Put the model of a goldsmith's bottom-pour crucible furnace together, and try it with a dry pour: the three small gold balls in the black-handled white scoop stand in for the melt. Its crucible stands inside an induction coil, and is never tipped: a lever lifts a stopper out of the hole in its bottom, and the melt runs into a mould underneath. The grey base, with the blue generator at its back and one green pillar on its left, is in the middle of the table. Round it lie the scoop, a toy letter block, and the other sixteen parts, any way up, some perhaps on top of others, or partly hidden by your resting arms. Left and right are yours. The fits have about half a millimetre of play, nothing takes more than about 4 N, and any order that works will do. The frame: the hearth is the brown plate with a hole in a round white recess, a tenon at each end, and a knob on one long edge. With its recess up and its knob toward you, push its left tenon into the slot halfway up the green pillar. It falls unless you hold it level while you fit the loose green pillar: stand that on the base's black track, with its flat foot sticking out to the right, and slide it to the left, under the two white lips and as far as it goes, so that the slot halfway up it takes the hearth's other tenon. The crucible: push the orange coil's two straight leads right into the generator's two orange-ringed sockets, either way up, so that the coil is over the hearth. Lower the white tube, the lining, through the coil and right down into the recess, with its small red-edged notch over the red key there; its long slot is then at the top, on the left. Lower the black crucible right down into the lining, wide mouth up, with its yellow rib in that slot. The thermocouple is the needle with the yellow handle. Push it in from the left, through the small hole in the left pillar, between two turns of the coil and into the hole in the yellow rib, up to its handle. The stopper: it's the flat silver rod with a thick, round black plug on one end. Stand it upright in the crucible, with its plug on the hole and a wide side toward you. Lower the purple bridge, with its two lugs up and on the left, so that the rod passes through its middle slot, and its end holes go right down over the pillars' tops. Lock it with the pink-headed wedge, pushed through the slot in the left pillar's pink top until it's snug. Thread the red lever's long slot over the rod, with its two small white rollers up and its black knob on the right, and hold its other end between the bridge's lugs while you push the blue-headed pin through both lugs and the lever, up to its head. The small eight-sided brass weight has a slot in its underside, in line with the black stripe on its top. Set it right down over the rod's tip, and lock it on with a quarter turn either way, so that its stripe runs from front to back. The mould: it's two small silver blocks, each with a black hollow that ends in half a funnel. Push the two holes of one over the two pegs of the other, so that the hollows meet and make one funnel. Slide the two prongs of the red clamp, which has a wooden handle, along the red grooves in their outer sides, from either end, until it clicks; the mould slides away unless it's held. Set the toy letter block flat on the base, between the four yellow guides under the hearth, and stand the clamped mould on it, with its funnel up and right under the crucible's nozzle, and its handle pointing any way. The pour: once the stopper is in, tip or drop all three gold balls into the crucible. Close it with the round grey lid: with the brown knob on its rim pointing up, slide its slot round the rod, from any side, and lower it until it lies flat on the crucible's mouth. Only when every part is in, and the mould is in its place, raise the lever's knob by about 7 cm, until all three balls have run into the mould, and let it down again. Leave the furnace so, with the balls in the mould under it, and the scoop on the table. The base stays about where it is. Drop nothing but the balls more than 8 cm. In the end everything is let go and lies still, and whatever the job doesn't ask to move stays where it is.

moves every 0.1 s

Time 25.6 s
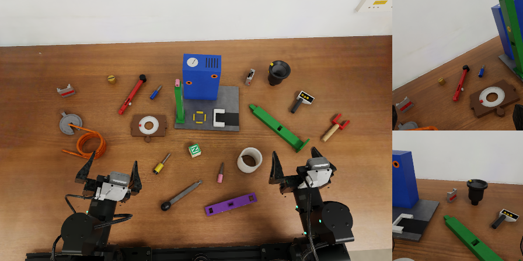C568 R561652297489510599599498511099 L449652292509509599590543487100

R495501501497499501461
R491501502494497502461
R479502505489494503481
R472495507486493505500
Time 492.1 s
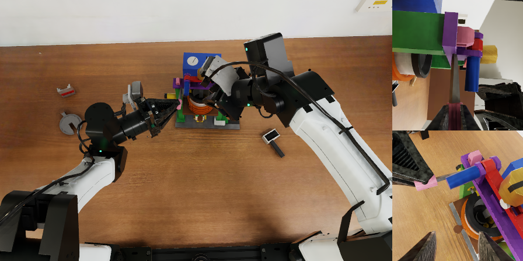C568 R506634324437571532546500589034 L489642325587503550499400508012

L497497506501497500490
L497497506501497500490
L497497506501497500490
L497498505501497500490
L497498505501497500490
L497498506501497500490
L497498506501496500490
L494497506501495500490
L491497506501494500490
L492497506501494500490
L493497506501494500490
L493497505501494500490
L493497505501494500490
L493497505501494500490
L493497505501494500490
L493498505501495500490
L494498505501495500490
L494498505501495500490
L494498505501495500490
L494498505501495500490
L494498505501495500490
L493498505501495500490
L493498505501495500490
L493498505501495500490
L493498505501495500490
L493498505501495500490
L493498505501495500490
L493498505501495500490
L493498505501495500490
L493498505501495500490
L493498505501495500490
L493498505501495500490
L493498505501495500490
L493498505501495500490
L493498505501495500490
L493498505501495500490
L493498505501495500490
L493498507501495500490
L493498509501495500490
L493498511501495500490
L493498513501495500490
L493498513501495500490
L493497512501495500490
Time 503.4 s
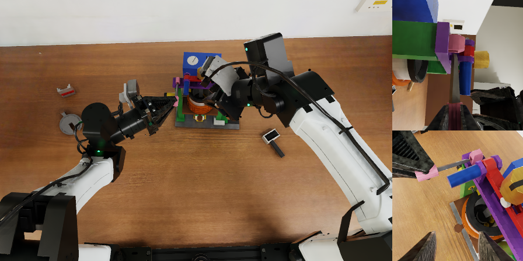C568 R506634324437571532546500589034 L487640326585502553498400507012

L500500504
L500501504
L500501503
L501501504
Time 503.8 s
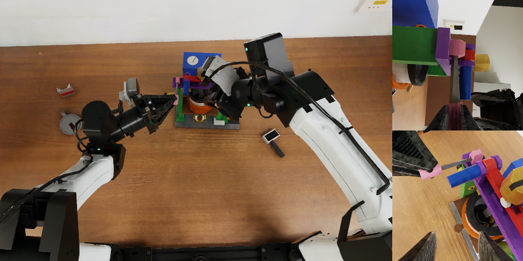C568 R506634324437571532546500589034 L487640327585502553498400507012

L501500504
L501500504
L501500506
L501500506
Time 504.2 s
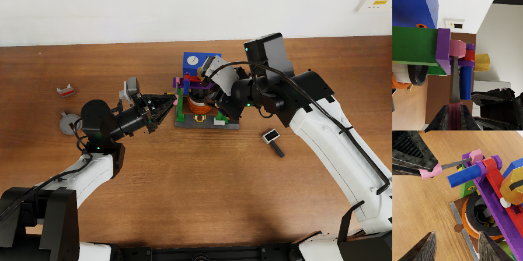C568 R506634324437571532546500589034 L487640327586502551498400507012

L501500507
L501500507
L501500507
L501500507
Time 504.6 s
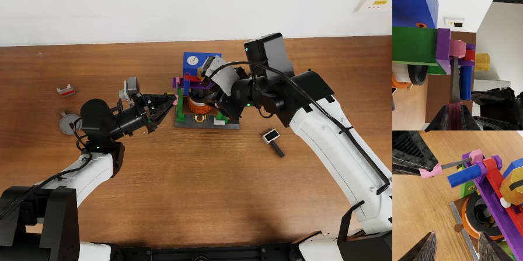C568 R506634324437571532546500589034 L487640327586502551498400507012

L501500507
L501500507
L501500507
L501500507
L501500507
L501500507
L501500507
L501500507
L501500507
L501500507
L501500507
R502501499497502501500 L501500506
R503501498495504502500 L501499504
R505503494489507504500 L500499500500498500490
R507505490483510506500 L500499496
R507504487479512508500 L500499491500499500490
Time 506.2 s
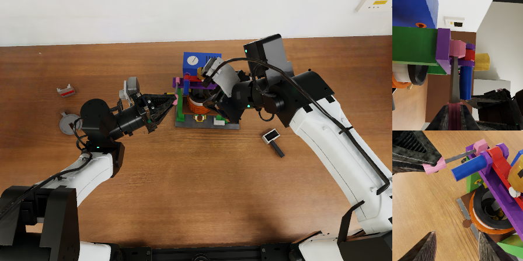C568 R506635322437573528550511586034 L487640327586502551498400507012

R508503487478514509500 L500499487
R508501487477515510500 L499499479
R508501486477515510500 L499498472501500500490
R508501486477515509500 L499499463503501502490
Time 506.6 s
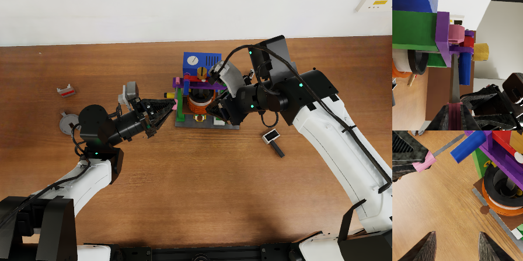C568 R508636318436574520560532573034 L486640323586501551498400506012

R508500486478515508500 L499500455505502503490
R506498489483512507500 L500501460506502504490
R506497489485511507500 L504506459506504504490
R507497488484511506500 L507512457506505505490
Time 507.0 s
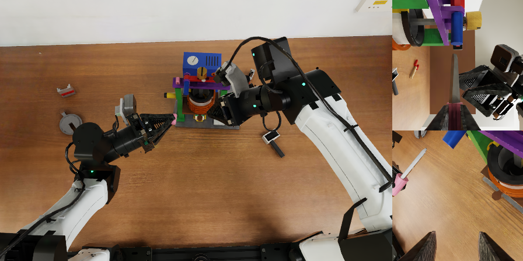C568 R509637316434573515565546561034 L486638313587501549500400501012

R507497488484511506500 L509515455506506505490
R507495488485511506500 L520515461503510503490
R507495488484512506500 L531517465499513501490
R507495488485511506500 L532518471497513500490
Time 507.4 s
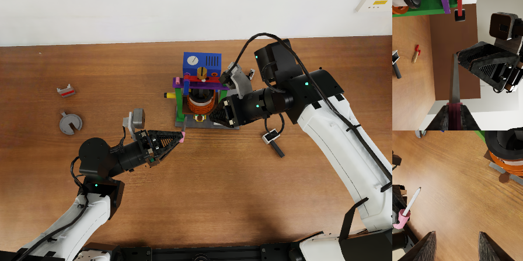C568 R510637313432573509569558543034 L493641301592500540503400495012

R507494487483512506500 L527520476494511500490
R507494485481513507500 L523521480491509500490
R507493484479514507500 L515516484492506500490
R507492484478515507500 L508513488494503500490
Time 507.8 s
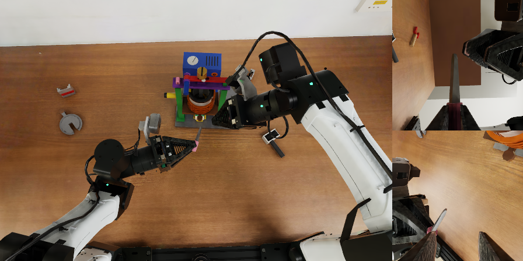C568 R512637309430572503570567522034 L499644297595501531502400498012

R507492484477515507500 L503511491495501500490
R507491485477516507500 L502511491495501500490
R506492485478516506500 L502511491495500500490
R505492485478515506500 L502511491495500500490
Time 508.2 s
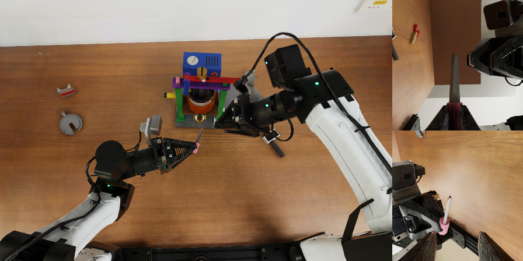C568 R513636305428569498569572496034 L500645296595502530502400499012

R500495487483512505500 L501508494496500500490
R496499491488509504500 L500503498
R494501493492506503500
R493500493494504503500
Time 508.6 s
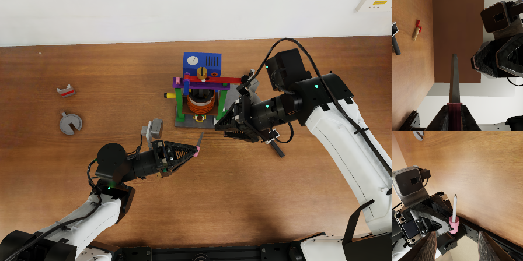C568 R513638304426567496566572480034 L500646295596502529502400502012

R494498493496502503500
R494498493498501502500
R493500494
R492501493
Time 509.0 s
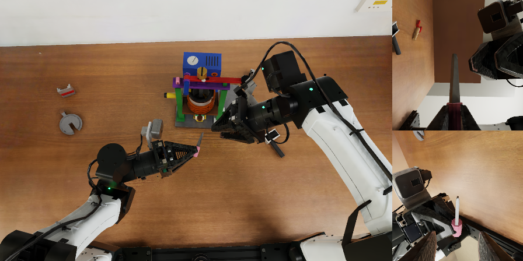C568 R511639304425566496565573478034 L500646295595502530502400502012

R494500493
R497498494
R499497495
R500497495
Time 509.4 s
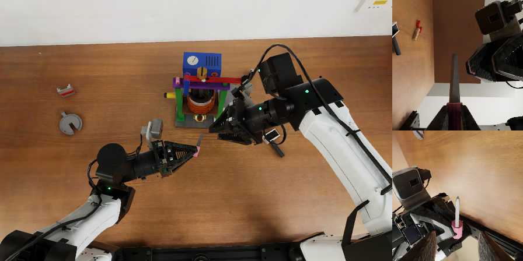C568 R510639303425566495565572477034 L500646295595502530502400502012

R500497495
R500497497
R499498498
hold
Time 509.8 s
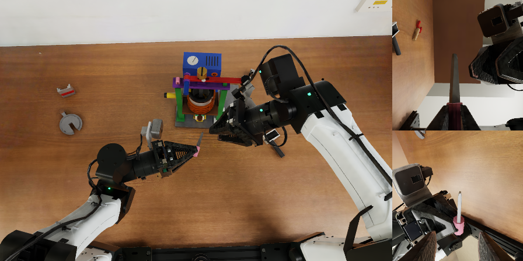C568 R510638302425566496565573477034 L500646295595502530502400502012

hold
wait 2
R496503500
R493507499
R488512498498501500500
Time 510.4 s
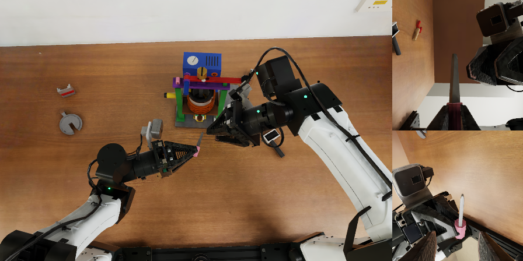C568 R508640302424565496564574479034 L500646295595502530502400502012

R486515497497502499500
R487515497497502498500
R491513498497502498500
R494511500498503498500
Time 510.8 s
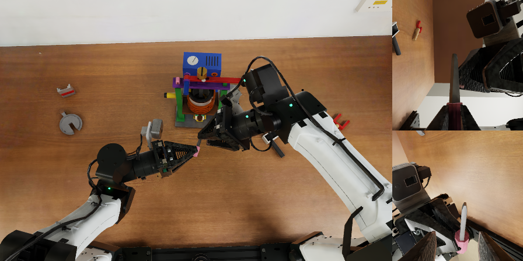C568 R503643301423564495563574478034 L500646295595502530502400502012

R495510501498503498500
R496509501498502497500
R496509501499502498500
R495509502
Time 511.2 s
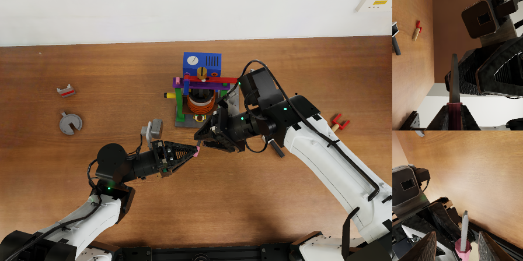C568 R501645301423564496563574477034 L500646295595502530502400502012

R496510501499501498500
R497509501499501497500
R499508503499501497500
R501507503499501498500
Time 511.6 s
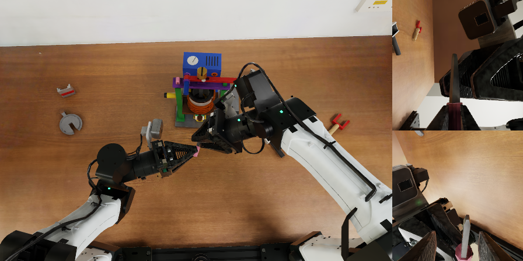C568 R500646300424564496563574477034 L500646295595502530502400502012

R501507503
R501507503
R501507503
R501507503
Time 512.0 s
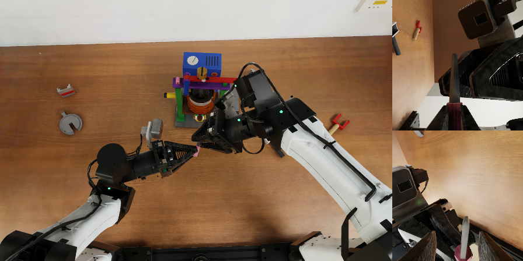C568 R500646301424565496564574477034 L500646295595502530502400502012

R501506503
R501506502
R501505502
R501503501
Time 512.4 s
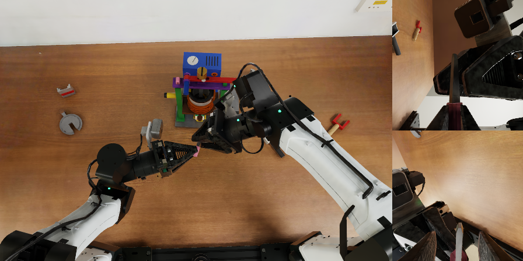C568 R500647301424565496564573476034 L500646295595502530502400502012

hold
hold
hold
R500500500500500500466
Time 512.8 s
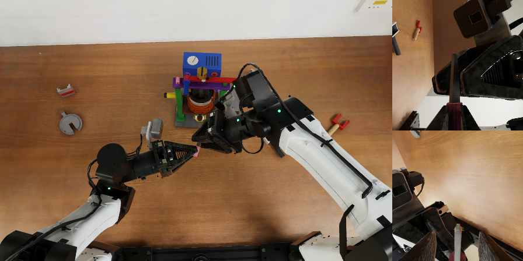C568 R500647301425565496564573476023 L500646295595502530502400502012

R500500500500500500466
R500500500500500500488
hold
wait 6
L500500500500500500514
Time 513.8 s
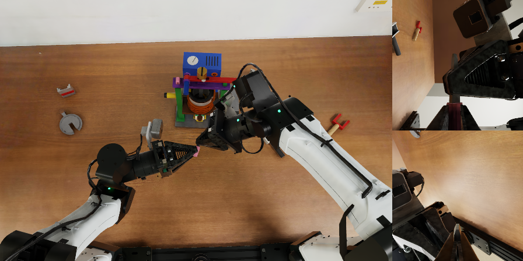C568 R500647301425566496564573476003 L500646295595502530502400502013

L500500500500500500512
L500500500500500500509
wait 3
L496500500
L492500500
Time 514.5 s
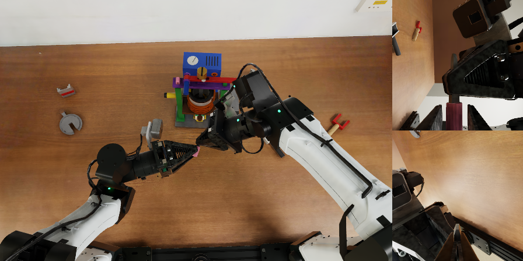C568 R500647301425566496565573476003 L500646295595502530502400502024

L481500496
L472502492500500501500
L469501489501500502500
L471499487502500502500
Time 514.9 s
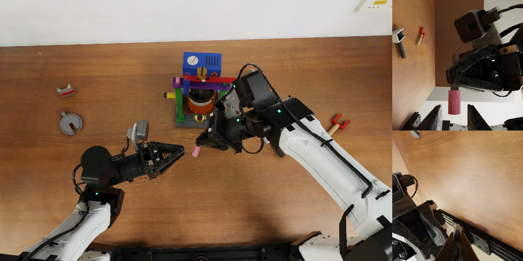C568 R500647301425566496565573476003 L491646294594503535502400503024

L486495492506497505500
L500492497508494507500
L507489504512489510500
L509487511515484513500
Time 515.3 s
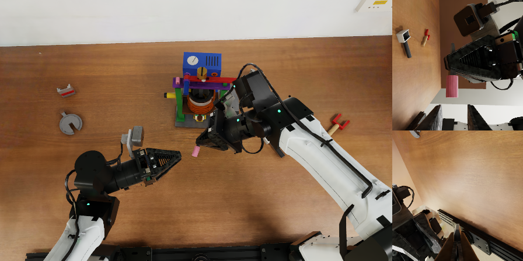C568 R500647301425566496565573476003 L491645290592509538509400500024

L505486514516481515500
L502482517518480516500
L497480515518480517500
L495481512517480518500
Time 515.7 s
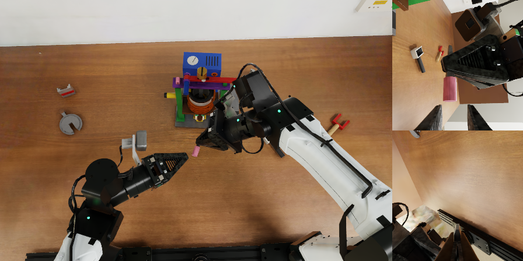C568 R500647301425566496565573476003 L494644290584519552526404493024

L493483507517482520500
L493484503517485522500
L491485499516487523500
L489485496516489523500
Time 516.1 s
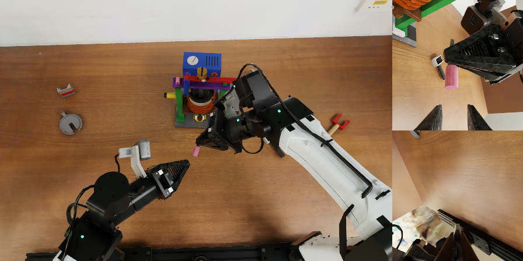C568 R500647301425566496565573476003 L494643285573531561548413486024

L487485496516491522500
L486485497515492520500
L488486501512493515500
L493489508509494511500
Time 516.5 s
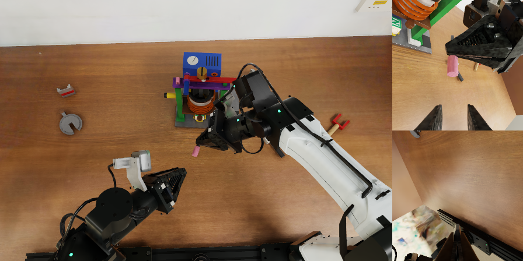C568 R500647301425566496565573476003 L491642281565536567563425479024

L497492512507495508500
L501494512505497507500
L502494510504498505500
L503492509503498503500
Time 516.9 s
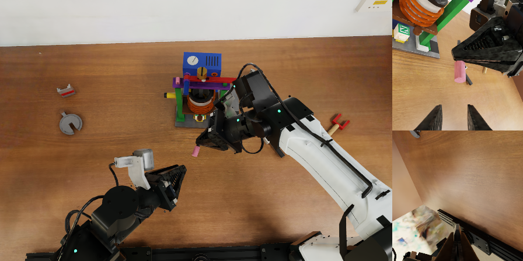C568 R500647301425566496565573476003 L491643283561538569568430478024

L504491510503498501500
L505492511503499501500
L503493509
L502494506
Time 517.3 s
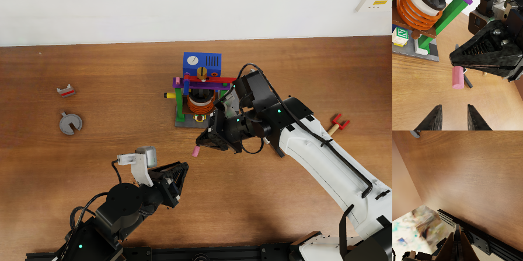C568 R500647301425566496565573476003 L492643285561537570569431477024

L501493505
L500493505
L500493504
L501493504
L501492504
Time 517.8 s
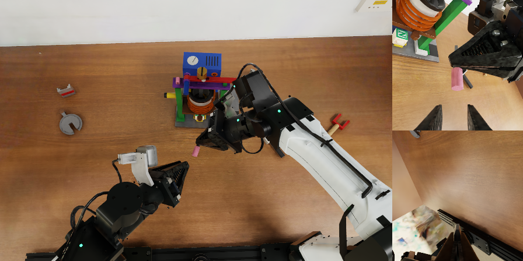C568 R500647301425566496565573476003 L493643285561537570569431477024

L500494503
L499496502
L499498501
hold
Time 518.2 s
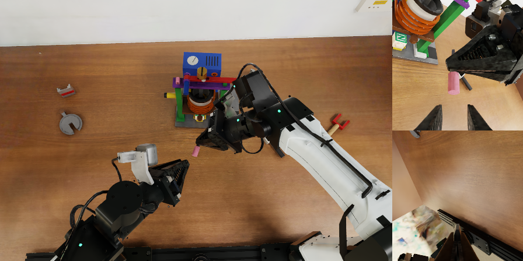C568 R500647301425566496565573476003 L493641286560537571569432476024

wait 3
L501501502
L503502503
L506504507499499500500
L507506509
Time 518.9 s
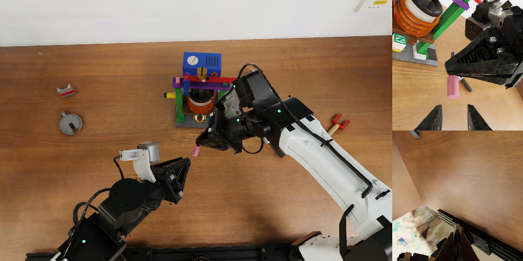C568 R500647301425566496565573476003 L494642288560537571569432477024

L505506508
L505504506
L504503505
L505503506498499499500
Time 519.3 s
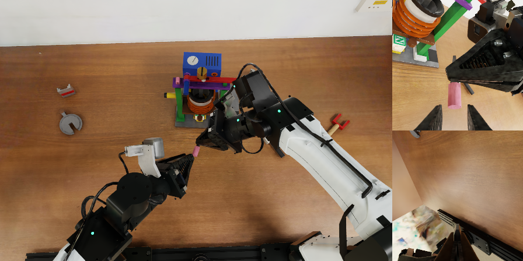C568 R500647301425566496565573476003 L496643290559538571570432477024

L504504505
L504503505
L504503505
L503501503
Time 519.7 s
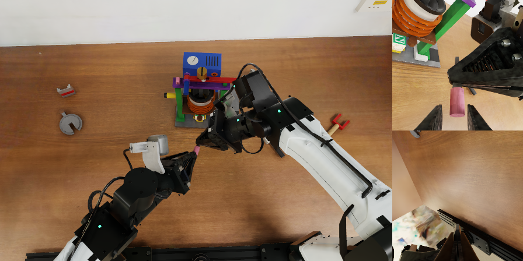C568 R500647301425566496565573476003 L497645292559539571571433478024

L501501501
hold
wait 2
L502499502
L503500503
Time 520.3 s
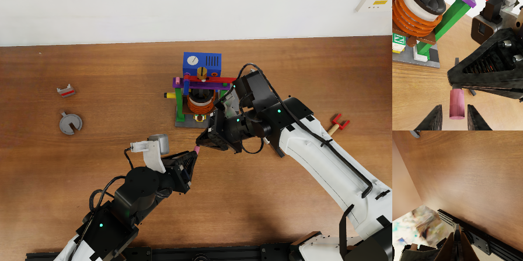C568 R500647301425566496565573476003 L498645293559539571571432479024

L505503505
L505504506
L505504505
L505503505
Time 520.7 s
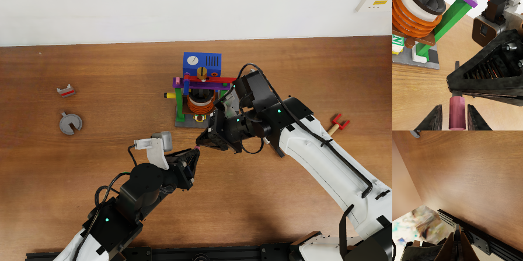C568 R500647301425566496565573476003 L499646294559539571570432479024

L505503505
L505503505
L504503504
L504502503
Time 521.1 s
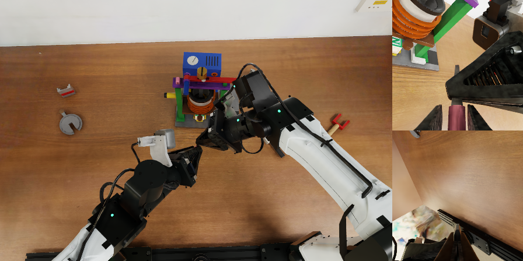C568 R500647301425566496565573476003 L501647296559539571570432479024

L502501502
hold
hold
hold
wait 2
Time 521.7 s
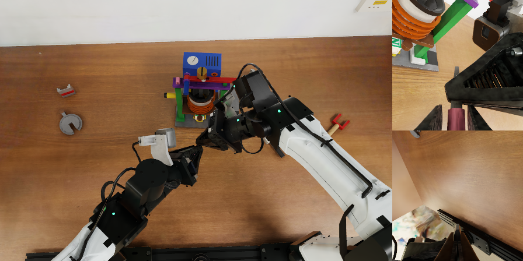C568 R500647301425566496565573476003 L501647297559539571570432479024

L501500499500500500476
L501500499500500500476
L500501500500500500488
L500501500500500500488
L500501500500500500488
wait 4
R500500500500500500514
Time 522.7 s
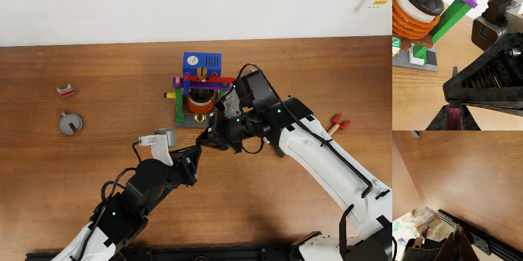C568 R500647301425566496564573476004 L501647297559539571570432479012

R500500500500500500512
R500500500500500500508
L499502499
L499502499
L500502499
R503498501 L499502499
R506495501 L499502499
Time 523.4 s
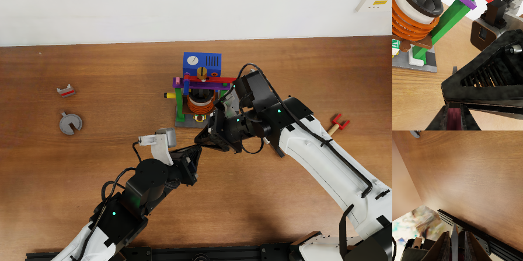C568 R500648301425566495565572476014 L501647297559538571570431479012

R515487501 L497500502499499498490
R522478504 L494498506498497496490
R526470507505500501500 L489493512498494490490
R528467511510499500500 L481488521497490485490
